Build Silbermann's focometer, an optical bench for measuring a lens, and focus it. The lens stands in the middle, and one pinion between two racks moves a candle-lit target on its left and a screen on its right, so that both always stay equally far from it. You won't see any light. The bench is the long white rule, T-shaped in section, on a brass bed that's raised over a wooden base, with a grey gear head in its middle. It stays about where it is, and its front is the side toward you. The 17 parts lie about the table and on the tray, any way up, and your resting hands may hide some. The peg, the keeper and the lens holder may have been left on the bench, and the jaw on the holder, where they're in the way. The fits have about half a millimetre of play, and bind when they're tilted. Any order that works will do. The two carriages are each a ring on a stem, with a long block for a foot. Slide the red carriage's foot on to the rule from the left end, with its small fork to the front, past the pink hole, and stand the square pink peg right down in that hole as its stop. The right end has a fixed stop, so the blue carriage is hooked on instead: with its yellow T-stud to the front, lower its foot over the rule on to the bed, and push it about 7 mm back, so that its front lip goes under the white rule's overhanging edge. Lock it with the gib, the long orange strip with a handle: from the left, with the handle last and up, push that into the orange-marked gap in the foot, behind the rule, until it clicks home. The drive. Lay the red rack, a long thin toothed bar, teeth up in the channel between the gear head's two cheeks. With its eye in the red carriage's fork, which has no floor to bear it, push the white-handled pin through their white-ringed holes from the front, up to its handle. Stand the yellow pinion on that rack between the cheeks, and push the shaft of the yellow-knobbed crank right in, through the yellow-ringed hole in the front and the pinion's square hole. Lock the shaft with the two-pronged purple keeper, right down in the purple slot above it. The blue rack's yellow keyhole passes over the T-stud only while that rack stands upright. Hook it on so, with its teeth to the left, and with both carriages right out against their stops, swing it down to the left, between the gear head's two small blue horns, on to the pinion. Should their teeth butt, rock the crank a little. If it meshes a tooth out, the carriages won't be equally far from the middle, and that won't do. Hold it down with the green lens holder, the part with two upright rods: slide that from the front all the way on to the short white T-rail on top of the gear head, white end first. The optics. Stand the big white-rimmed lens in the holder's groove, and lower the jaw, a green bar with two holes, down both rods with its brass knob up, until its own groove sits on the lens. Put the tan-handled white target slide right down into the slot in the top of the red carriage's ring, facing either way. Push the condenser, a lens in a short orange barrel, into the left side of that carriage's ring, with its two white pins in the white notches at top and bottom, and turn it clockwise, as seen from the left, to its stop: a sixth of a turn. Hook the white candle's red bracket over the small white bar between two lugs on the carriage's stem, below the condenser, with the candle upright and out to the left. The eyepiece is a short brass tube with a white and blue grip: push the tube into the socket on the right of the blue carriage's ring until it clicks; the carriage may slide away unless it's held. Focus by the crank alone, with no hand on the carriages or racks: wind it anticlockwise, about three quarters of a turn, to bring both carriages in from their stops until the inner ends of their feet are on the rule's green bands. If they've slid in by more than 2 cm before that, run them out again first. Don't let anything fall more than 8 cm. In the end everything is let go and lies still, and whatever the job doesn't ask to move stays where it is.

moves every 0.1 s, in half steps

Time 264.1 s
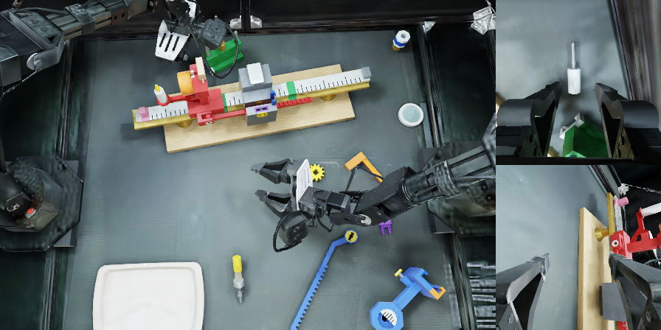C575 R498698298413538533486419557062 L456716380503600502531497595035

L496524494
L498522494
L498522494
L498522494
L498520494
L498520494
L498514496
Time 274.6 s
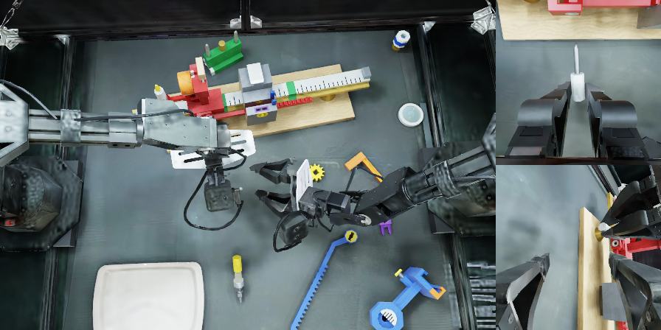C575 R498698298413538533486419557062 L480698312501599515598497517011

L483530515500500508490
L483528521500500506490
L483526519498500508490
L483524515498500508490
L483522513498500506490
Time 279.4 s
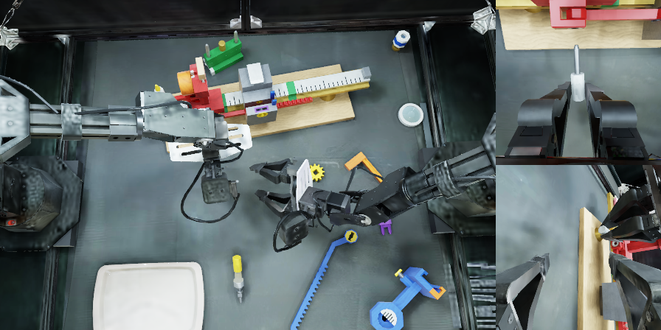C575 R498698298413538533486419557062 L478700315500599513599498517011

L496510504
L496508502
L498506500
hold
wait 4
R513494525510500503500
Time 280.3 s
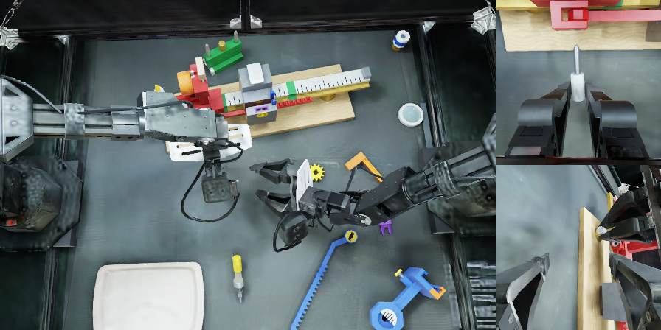C575 R498698298413538532486419557062 L478701315498599513599499517011

R522484547522500503500
R537482566534498502500
R544480574540496502500
R550478571542494502500
R555480563542492502500
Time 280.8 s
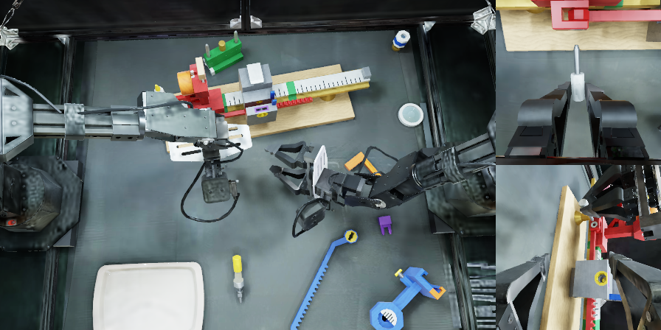C575 R507695310412528538484407533062 L477701315498599513599500517011

R538482542528496501500
R528490537524494499500
R524500539526494497500
R518500537520496499500
R502504532512498499500
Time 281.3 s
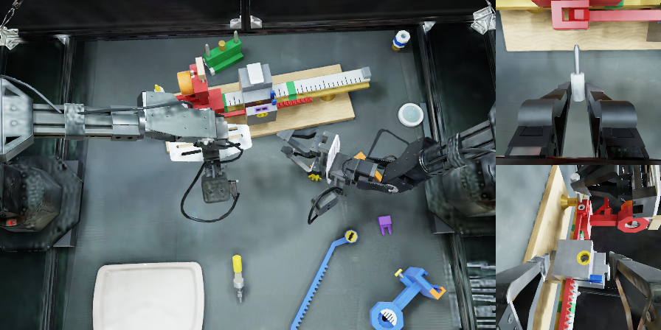C575 R511694318410521538483402515062 L477701315498599513599500517011

R489506523508498498500
R485506523508500498500
R483502521506500500500
R483500515
R483502515
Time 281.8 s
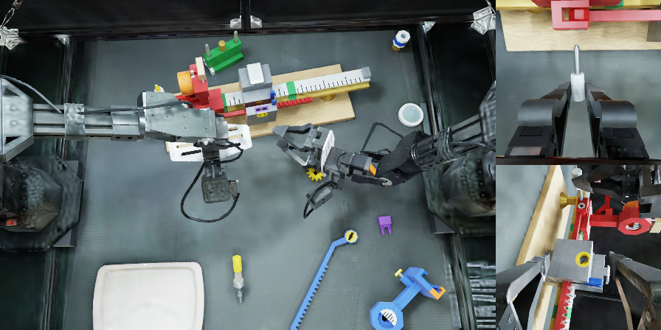C575 R509694321410520537482402510062 L477701315498599513599500517011

R483502513
R481504513
R485502511
R493500510
R498498508
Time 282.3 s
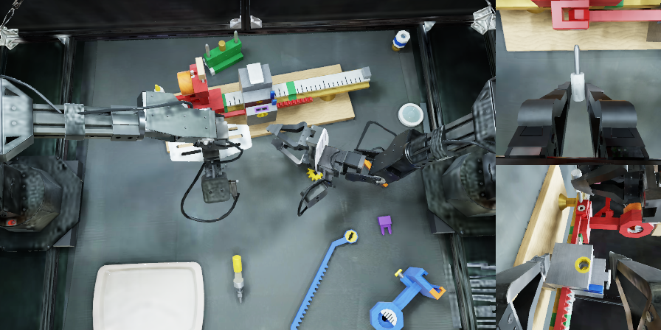C575 R506695322409520537482402510062 L477701315498599513599500517011

R500498508
R500498508
R500498508
R500498508
R500498508
R500498508
R500498508
R500498508
R500498508 L500500504
R498496506 L499502512
R498498504 L499502514500500498490
L501502518
L499500514
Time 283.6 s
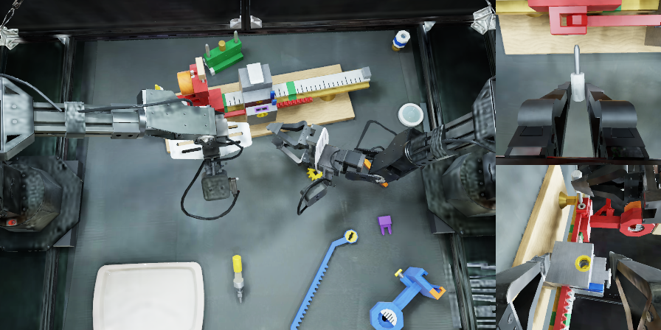C575 R506695322410520538482402510062 L478701317499599513599499517011

L500500508
L500500506
L500500504
L500500504
L498500506
L500500504
L500500504
L500500504
L500500504
hold
L500500504
L500500504
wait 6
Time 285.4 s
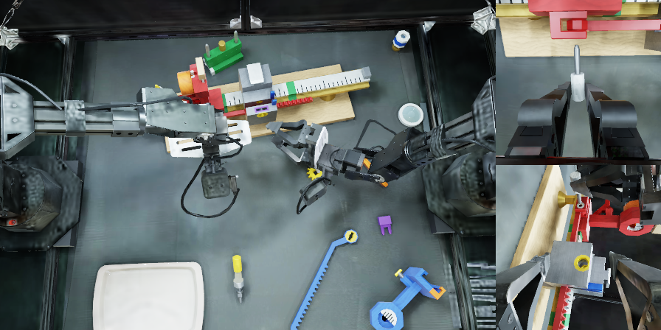C575 R506695323410520538482402510062 L478701318499599513599499517011

hold
hold
L502502502
L502502506
L500502504502502500490
L502498502
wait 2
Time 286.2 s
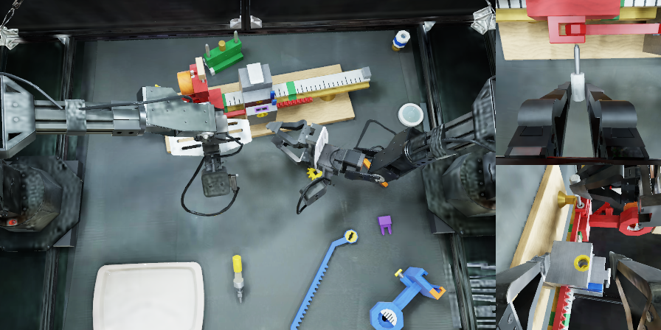C575 R506695323410520538482402510062 L478701319499599514599499516011

hold
L500498496
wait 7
L498500502
L498498506500498500490
L495498512
L495498516
L495498520
L495498524
L495498524
L494498530
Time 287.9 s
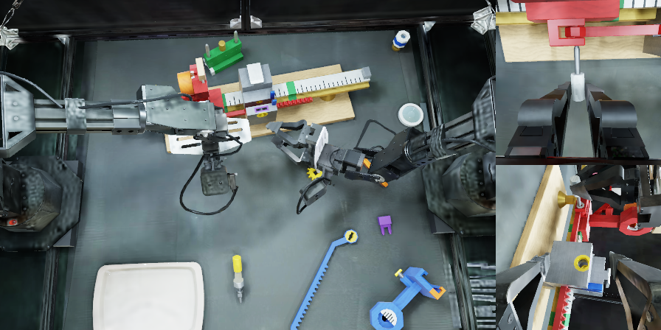C575 R506695323410520538482402510062 L477702319499599513599499515011

L494498534
L492498538
L492498544504494500490
L492496548504494498490
L491496552504494498490
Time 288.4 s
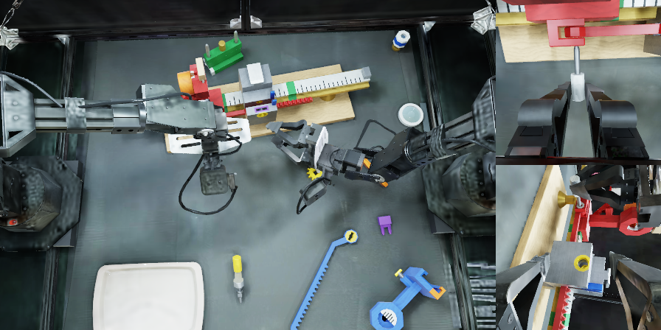C575 R506695323410520538482402510062 L477702319499599512599499514011

L500500500500500500490
L500500500
L500500504
L498502504
L502498500
L504494494500494498490
L504494494500494498490
L504498496
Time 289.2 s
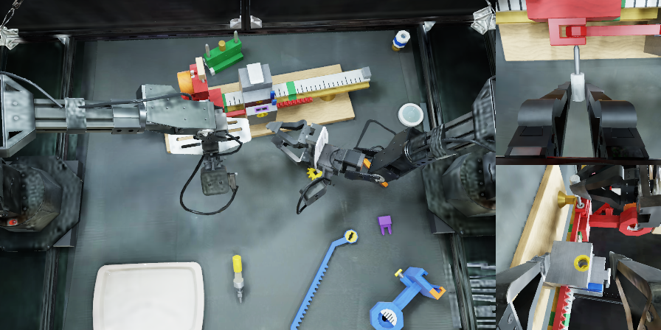C575 R506695323410520538482402510062 L477702319499599512599499516011

L502498500
L502498500
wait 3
L504494504
L504490506500496498490
L501492512
L501492516
L501494522
L501496524
L499496522
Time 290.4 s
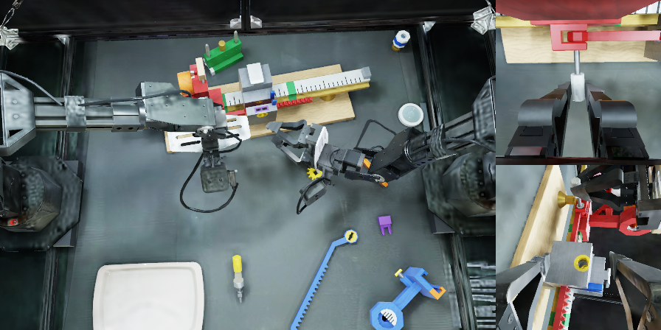C575 R506695323410520538482402510062 L477702320499599512599499517011

L499496524
L496496530
L498496532
L496496536
L500500500500500500490
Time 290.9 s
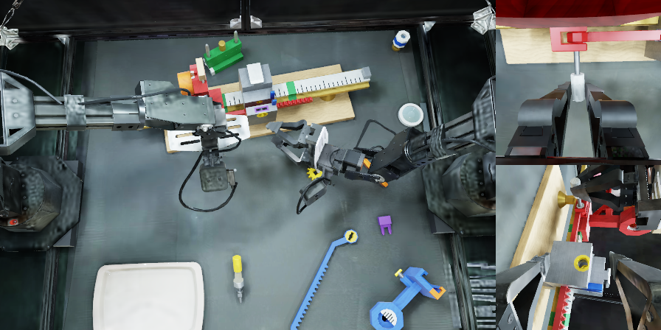C575 R506695323410520538482402510062 L477702321499599511599499516011

hold
L502500494
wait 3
L500500504
L500500508
L497500514
L499498518
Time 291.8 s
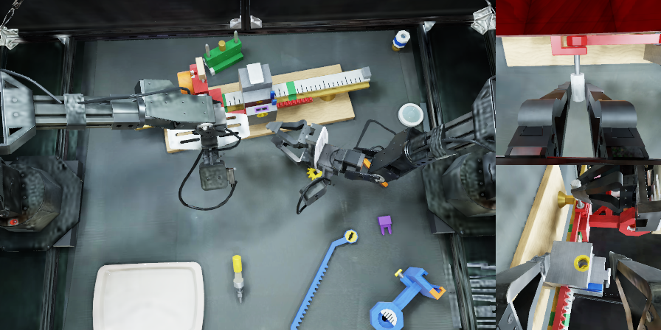C575 R506695323410520538482402510062 L477702321499599512599499515011

L499498520498500500490
L497500524
L497500526
L497500524
L497500522
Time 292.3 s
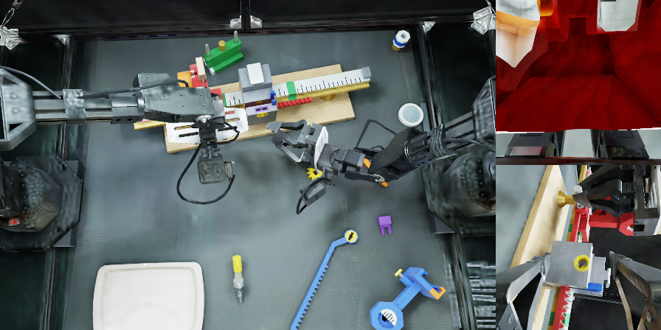C575 R506695323410520538482402510062 L476701324499599511599500515011

L497500524
L499500522
L497500524498498500490
L499500524
L499500522
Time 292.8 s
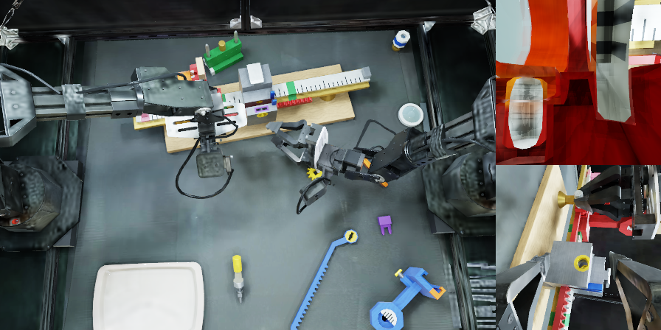C575 R506695323410520538482402510062 L476701326499600510599500515011

L499500518
L499500518
L499500518
L499500520
L499500520
L499500520
L499502518
L499502518
L499500518
L499500518
L497500518
L499500518
L499500518
L499500518
L499500518
L499500518
L499500512
L500500506500498500490
L500500506500498500534
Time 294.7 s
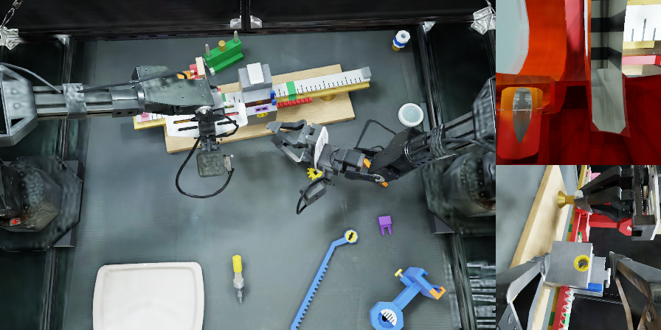C575 R506695323410520538482402510062 L476701326498600509599500515015

L500500506500498500534
L500500504500498500525
L502500498500500500506
L502502496
L502502494
L502502494
L502502494
L502500496
L502502496
L502500494
L502500496
L502502494
L502502494
L502502496
L502500496
L500500496
L502500494
L502500494
L502500494
L502500494
L502502496
L502500496
L502500496
L502500496
L502500496
L500502496
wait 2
L500502496
hold
L500502496
R494462506499506512492 L503480490500502498500
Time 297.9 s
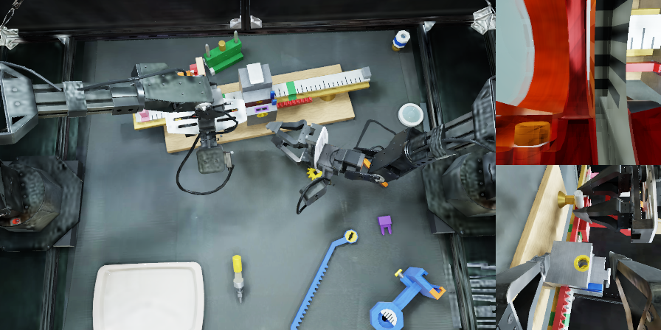C575 R506694323410520539483402510061 L475701328498600510599500516043

R487420515497514522492 L507460486500504496500
R488390529494522530480 L509438480500502494500
R494382536492526532484 L509422482502500492500
R504384538488526531476 L513406475503496486500
R510382539486528531484 L518398467503492480500
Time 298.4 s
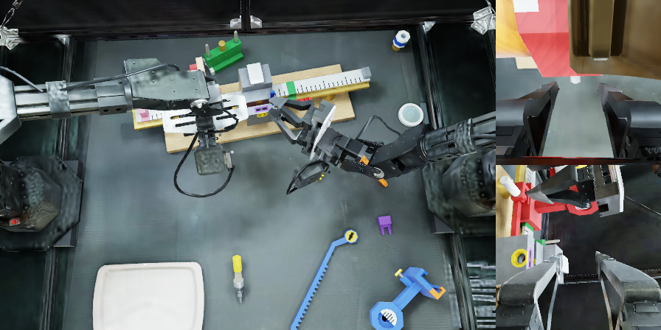C575 R506673331416504554505401516030 L477689324502599510598496517043

R518384537484526533477 L520390455503490474500
R522388533482524533484 L521386449502488470500
R529390529478522533487 L517382445500488466500
R533392528476522533494 L511380444500488466500
R535398522474520533493 L505380442498488464500
